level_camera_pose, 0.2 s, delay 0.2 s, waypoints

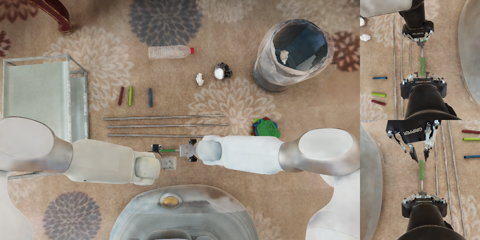R 42 1034 6, -26 97 0, 0 0 100, 6. L -71 989 3, 10 98 18, 3 18 -98, 26. Camera 1063, 1 99 14, 100 -1 0
R510758252474597500500500600006 L482747251510598518503518402026

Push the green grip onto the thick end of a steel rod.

R510763252474597500499500600020
